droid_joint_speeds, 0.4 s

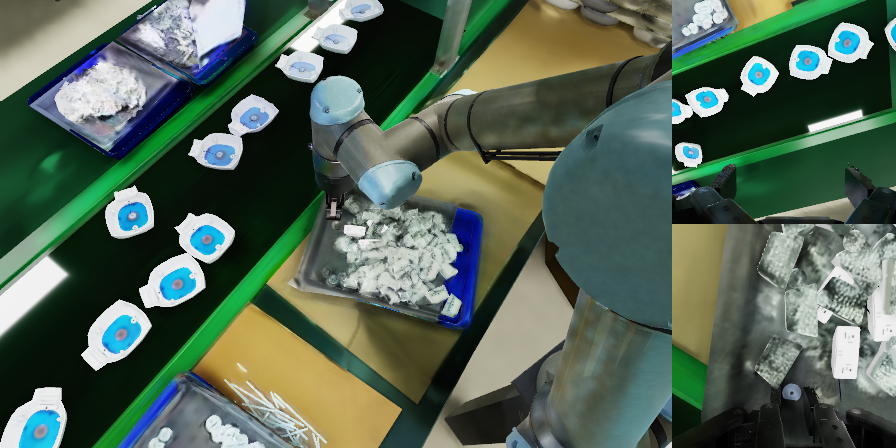R joints 91 -68 116 -139 -90 -50, 519 -241 22, 1 0 -100, -79 62 -1, 21. L joints 73 -126 114 -105 -82 -14, 377 448 423, 46 1 -89, 1 100 2, 88. Camera 153 2 776, 39 -26 -88, -55 -83 0

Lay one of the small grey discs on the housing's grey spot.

[0.00, 0.00, 0.00, 0.01, 0.00, -0.02, 0.99, 0.00, 0.00, 0.00, 0.00, 0.00, 0.00, 0.00]
